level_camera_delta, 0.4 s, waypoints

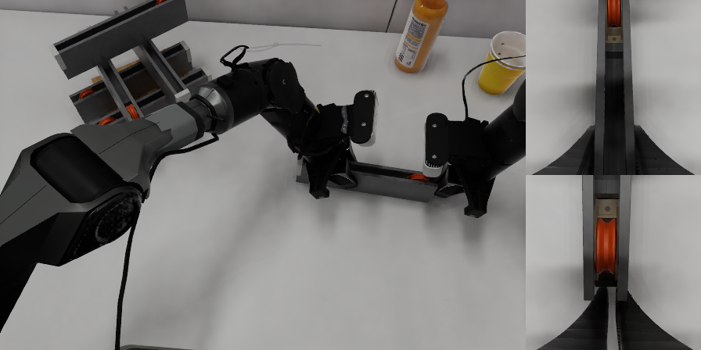R 263 656 329, -24 97 1, 16 3 99, 4. L 128 654 350, 58 80 -13, -18 -3 -98, 21. Camera 687, 0 88 47, 100 0 0

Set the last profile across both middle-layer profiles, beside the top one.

R505496499501501500499 L498500501500500500479
